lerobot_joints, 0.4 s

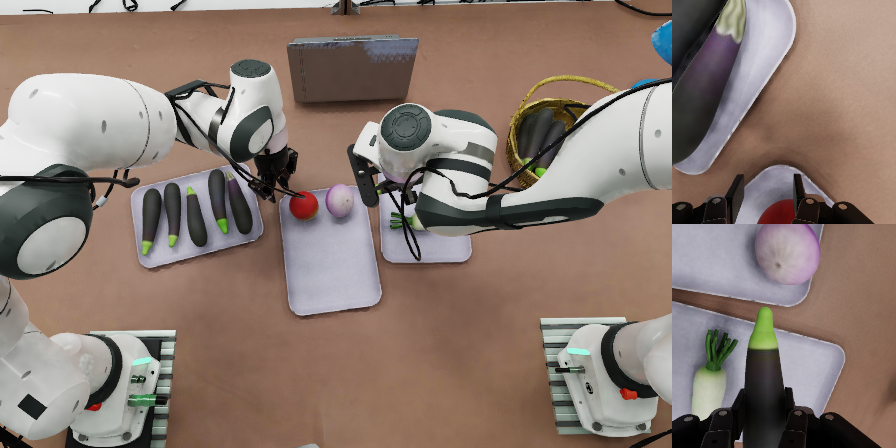R joints 29 13 25 -125 -30 136 -30, 370 -99 147, 22 -11 -97, 94 29 18, 34. L joints -37 23 -1 -122 -14 133 -79, 389 178 55, -24 0 -97, 74 -64 -19, 45. Camera -28 45 1025, 32 0 -95, -2 -100 0
{"right_j1.pos": 29.1, "right_j2.pos": 13.4, "right_j3.pos": 25.0, "right_j4.pos": -125.2, "right_j5.pos": -30.0, "right_j6.pos": 135.5, "right_j7.pos": -30.2, "right_grip.pos": 39, "left_j1.pos": -36.7, "left_j2.pos": 23.3, "left_j3.pos": -1.0, "left_j4.pos": -122.1, "left_j5.pos": -13.8, "left_j6.pos": 133.3, "left_j7.pos": -79.2, "left_grip.pos": 51}

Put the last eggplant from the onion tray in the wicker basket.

{"right_j1.pos": 23.2, "right_j2.pos": 5.6, "right_j3.pos": 23.9, "right_j4.pos": -134.4, "right_j5.pos": -27.6, "right_j6.pos": 141.1, "right_j7.pos": -44.3, "right_grip.pos": 0, "left_j1.pos": -34.5, "left_j2.pos": 19.2, "left_j3.pos": -0.6, "left_j4.pos": -123.6, "left_j5.pos": -12.2, "left_j6.pos": 128.6, "left_j7.pos": -71.0, "left_grip.pos": 51}
